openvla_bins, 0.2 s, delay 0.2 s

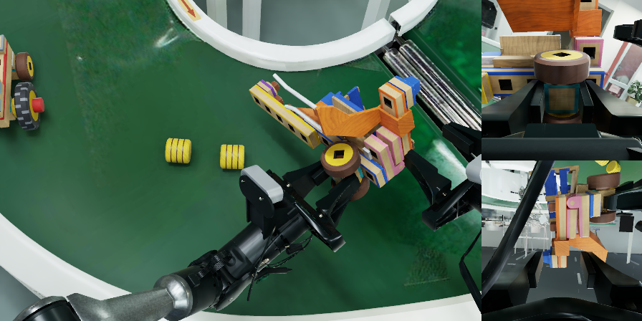R 234 -20 793, -55 -56 62, -81 55 -22, 51. L 142 14 880, 76 -63 12, 53 51 -68, 31. Camera 1019, 0 -43 -90

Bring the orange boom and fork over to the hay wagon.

125 129 130 104 105 149 184 117 119 110 105 158 112 1
